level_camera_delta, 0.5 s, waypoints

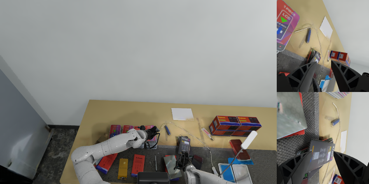R 381 1189 426, 1 60 80, 1 -80 60, 45. L 166 1022 532, 67 57 47, 46 -82 33, 39. Camera 1292, 2 74 68, 100 -2 0

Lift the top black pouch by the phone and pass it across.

R500533502500500500501 L500500500500500500501
